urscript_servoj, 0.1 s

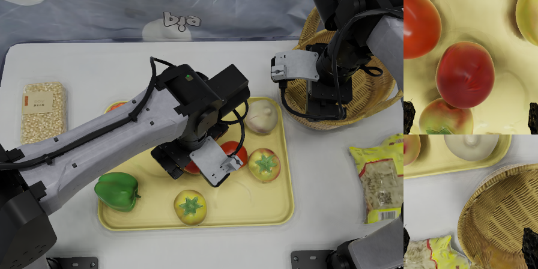R joints 11 102 96 -85 0 -71, 315 -234 171, -2 0 -100, 99 -14 -2, 93. L joints -52 115 96 -72 0 84, 234 5 93, -1 2 -100, -69 73 2, 93. Camera 55 -7 721, 32 -2 -95, -3 -100 1
servoj([0.1984, 1.7819, 1.6813, -1.4841, 0.0020, -1.2354]) # right
rq_move(2) # right
servoj([-0.9090, 2.0074, 1.6696, -1.2504, -0.0060, 1.4689]) # left
rq_move(1) # left

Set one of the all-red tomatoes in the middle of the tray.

rq_move(0) # right
servoj([-0.9140, 2.0262, 1.5860, -1.1251, -0.0085, 1.3723]) # left
